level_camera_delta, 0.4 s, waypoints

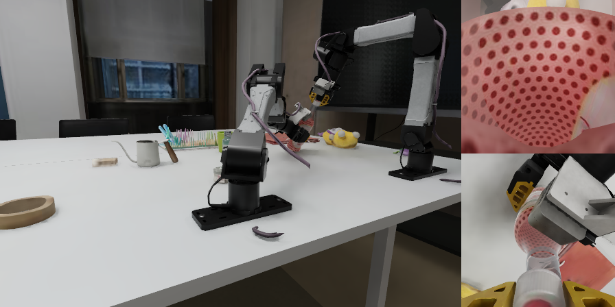R 353 0 1025, -30 90 31, -84 -40 36, 28. L 310 132 1075, 77 34 54, 40 41 -82, 62. Camera 219, 0 21 98, 100 0 0

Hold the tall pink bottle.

R497515504499500499489 L502499499500501500490
